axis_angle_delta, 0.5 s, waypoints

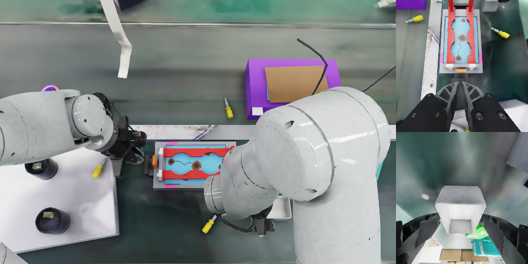R 221 -205 30, 1 -50 -87, 100 1 0, 77. L 337 148 102, 0 -34 -94, -100 -1 0, 5. Camera 96 -2 859, 38 0 -92, 1 -100 1

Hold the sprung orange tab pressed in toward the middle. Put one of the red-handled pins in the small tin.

right position: 0.0 1.0 1.5; rotation: 0.69 -0.19 -0.70 0.3; gripper: 7.9
left position: 0.0 0.0 0.0; rotation: -0.10 -0.64 0.77 0.1; gripper: 0.4
